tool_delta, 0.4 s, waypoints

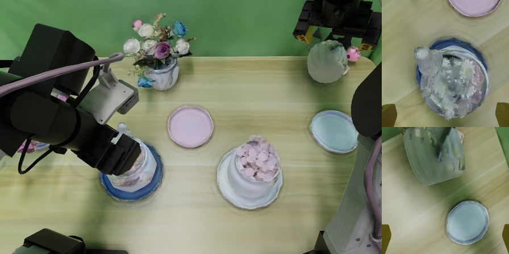R 296 411 425, 35 93 10, 83 -26 -49, 93. L -148 428 205, 17 95 27, 83 1 -56, 82. Camera 589, -1 88 48, 100 1 0

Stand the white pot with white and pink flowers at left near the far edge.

R500500500500500500501 L493503500500498499499
